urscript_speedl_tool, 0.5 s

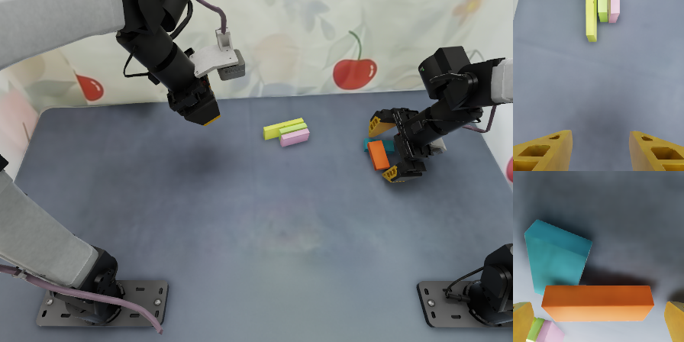R 261 515 391, -39 90 16, 17 25 -95, 86. L -84 398 408, 42 90 14, 31 0 -95, 37. Camera 542, 0 83 56, 100 0 0

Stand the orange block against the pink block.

speedl(in_tool([0.000, 0.002, 0.002, -0.01, 0.01, 0.00]), a=5) # right
rq_move(31) # right
speedl(in_tool([0.000, 0.000, 0.000, 0.00, 0.00, 0.00]), a=5) # left
rq_move(153) # left
